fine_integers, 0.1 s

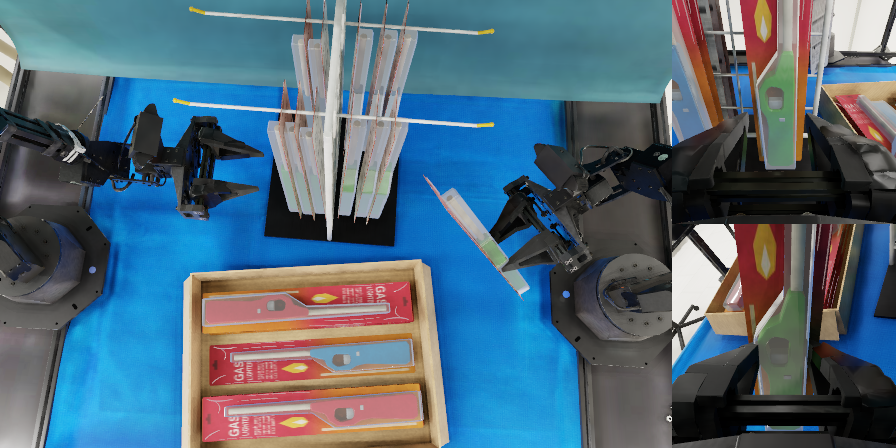R 42 -250 142, -55 74 -39, 82 38 -42, 36. L 143 121 156, -1 -100 1, -100 1 1, 50. Camera -141 -16 916, 27 1 -96, 6 -100 1
4181,-25002,14170,-12871,-15072,-2974,3563,14334,12149,15578,12007,-12021,11944,4959

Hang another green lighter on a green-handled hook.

4948,-25647,14127,-12896,-13375,-4612,0,14334,12141,15568,12010,-12033,11930,4978
